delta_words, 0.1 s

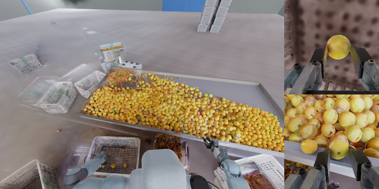R 556 1035 430, -8 46 89, 100 0 9, 28. L -483 1477 301, -18 98 1, 98 18 9, 33. Camera 1504, -2 72 70, 100 2 0

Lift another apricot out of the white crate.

R down 6 near 1 tipnear 1 close 11 L down 1 close 8
